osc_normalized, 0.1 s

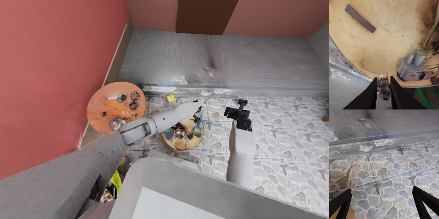R 590 -297 223, 77 -11 -63, -1 -99 15, 89. L 526 10 75, 12 16 -98, -81 58 0, 19. Base. Head 18 66. Camera 140 78 940, 39 12 -91, 30 -95 0

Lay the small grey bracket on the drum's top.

[0.000, 0.000, 0.000, 0.000, 0.000, 0.000, -0.99, -0.007, -0.005, -0.111, 0.007, 0.009, 0.001, 1.00, 0.000, 0.000, 0.000, 0.000, 0.000]
